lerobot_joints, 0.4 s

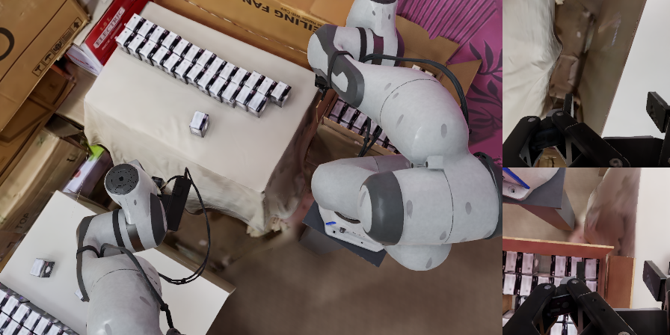R joints -54 -31 -1 -166 8 118 25, 159 -492 170, -6 31 -95, 99 11 -3, 59. L joints -24 22 -14 -127 8 144 -59, 419 -26 58, -5 5 -100, -28 96 6, 73. Camera 124 -16 1362, 11 -18 -98, -86 -51 0
{"right_j1.pos": -54.4, "right_j2.pos": -30.5, "right_j3.pos": -1.5, "right_j4.pos": -165.7, "right_j5.pos": 7.6, "right_j6.pos": 117.6, "right_j7.pos": 24.5, "right_grip.pos": 68, "left_j1.pos": -24.2, "left_j2.pos": 22.0, "left_j3.pos": -13.6, "left_j4.pos": -126.6, "left_j5.pos": 8.5, "left_j6.pos": 143.7, "left_j7.pos": -59.5, "left_grip.pos": 83}

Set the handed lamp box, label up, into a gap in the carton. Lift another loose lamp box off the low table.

{"right_j1.pos": -48.0, "right_j2.pos": -28.9, "right_j3.pos": 3.6, "right_j4.pos": -163.7, "right_j5.pos": 14.1, "right_j6.pos": 117.1, "right_j7.pos": 30.4, "right_grip.pos": 68, "left_j1.pos": -20.4, "left_j2.pos": 20.2, "left_j3.pos": -12.1, "left_j4.pos": -135.0, "left_j5.pos": 7.4, "left_j6.pos": 150.5, "left_j7.pos": -55.1, "left_grip.pos": 83}
